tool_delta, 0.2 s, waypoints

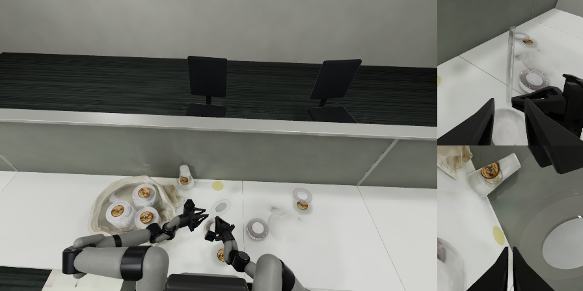R 11 1043 486, -42 11 90, 43 -85 30, 4. L -51 976 480, 86 26 44, 49 -17 -86, 29. Camera 1197, 1 72 69, 100 -2 0

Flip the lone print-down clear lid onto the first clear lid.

R498499500501500500496 L499499499501500500501
